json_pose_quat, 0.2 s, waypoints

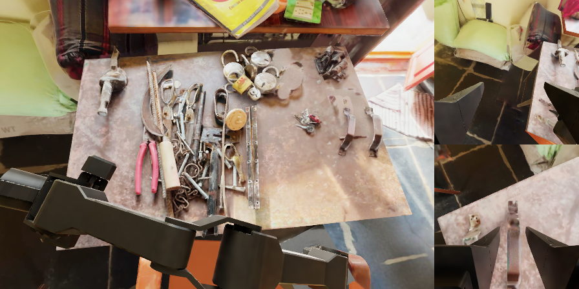R 364 132 34, 31 33 -89, 72 -69 -1, 36. L 360 314 276, 77 1 -64, 1 -100 0, 86. Camera 188 -131 564, 30 -15 -94, -41 -91 1
{"right": {"position": [0.364, 0.132, 0.034], "rotation": [0.093, -0.895, -0.382, -0.212], "gripper": 0.036}, "left": {"position": [0.360, 0.314, 0.276], "rotation": [0.001, -0.905, -0.006, -0.426], "gripper": 0.086}}

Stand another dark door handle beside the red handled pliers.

{"right": {"position": [0.363, 0.131, 0.046]}}
